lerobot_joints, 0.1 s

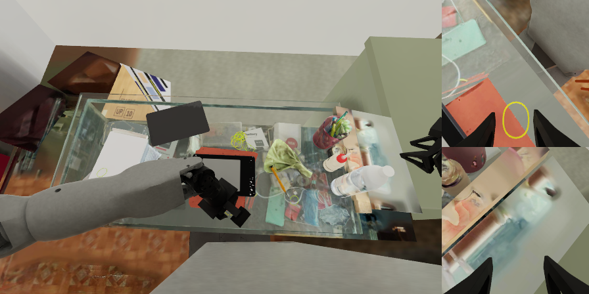R joints 43 -49 -32 114 -11 -32 53, 374 -488 113, 45 33 -83, 68 -73 7, 48. L joints 29 51 -78 -123 -16 21 64, 219 34 15, -30 -37 -88, -75 66 -3, 35. Torso joints -52. Base. Head 0 69. Camera 161 59 701, 36 0 -93, -1 -100 0
{"right_j1.pos": 43.3, "right_j2.pos": -49.0, "right_j3.pos": -32.2, "right_j4.pos": 114.1, "right_j5.pos": -10.5, "right_j6.pos": -32.5, "right_j7.pos": 53.5, "right_grip.pos": 53, "left_j1.pos": 29.2, "left_j2.pos": 51.3, "left_j3.pos": -78.0, "left_j4.pos": -123.4, "left_j5.pos": -16.3, "left_j6.pos": 21.0, "left_j7.pos": 63.8, "left_grip.pos": 39, "t1.pos": -51.9, "forward.pos": 0.0, "left.pos": 0.0, "turn_left.pos": 0.0, "pan.pos": 0.0, "tilt.pos": 69.3}

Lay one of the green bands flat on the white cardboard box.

{"right_j1.pos": 43.3, "right_j2.pos": -49.0, "right_j3.pos": -32.2, "right_j4.pos": 114.1, "right_j5.pos": -10.5, "right_j6.pos": -32.5, "right_j7.pos": 53.5, "right_grip.pos": 55, "left_j1.pos": 29.2, "left_j2.pos": 51.3, "left_j3.pos": -78.0, "left_j4.pos": -123.4, "left_j5.pos": -16.2, "left_j6.pos": 21.0, "left_j7.pos": 63.6, "left_grip.pos": 35, "t1.pos": -51.9, "forward.pos": 0.0, "left.pos": 0.0, "turn_left.pos": 0.0, "pan.pos": 0.0, "tilt.pos": 69.3}
